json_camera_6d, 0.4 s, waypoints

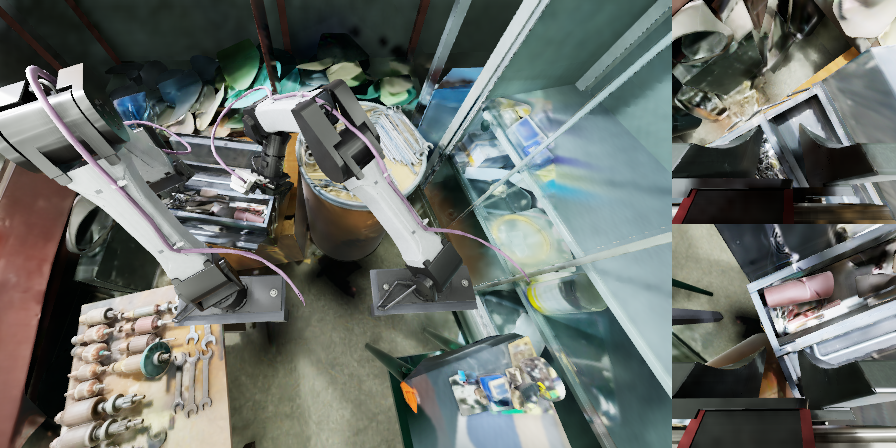R -184 -75 701, -29 81 50, -88 -44 20, 49. L -488 -126 722, -63 -15 76, 59 -74 34, 56. Camera 753, 2 -41 -91
{"right": {"position": [-0.184, -0.075, 0.701], "rotation": [-0.382, 0.383, -0.841, -0.876, -0.440, 0.198], "gripper": 0.049}, "left": {"position": [-0.488, -0.126, 0.722], "rotation": [-0.512, -0.661, -0.549, 0.587, -0.736, 0.338], "gripper": 0.056}}

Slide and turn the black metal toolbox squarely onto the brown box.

{"right": {"position": [-0.202, -0.030, 0.681], "rotation": [-0.378, 0.231, -0.897, -0.861, -0.443, 0.249], "gripper": 0.048}, "left": {"position": [-0.483, -0.169, 0.724], "rotation": [-0.448, -0.692, -0.566, 0.719, -0.655, 0.232], "gripper": 0.055}}
